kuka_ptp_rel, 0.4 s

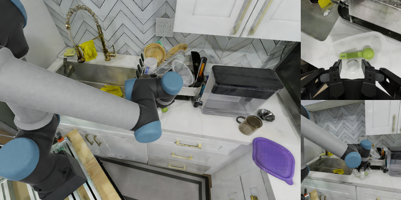R joints -213 -74 114 -126 -70 -100, 541 -90 89, 13 32 -94, 92 -40 -1, 44. Camera 227 -385 678, 42 47 -77, 75 -66 0

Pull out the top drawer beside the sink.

PTP_REL {A1 -4.18, A2 -5.37, A3 0.69, A4 3.14, A5 2.11, A6 9.09}
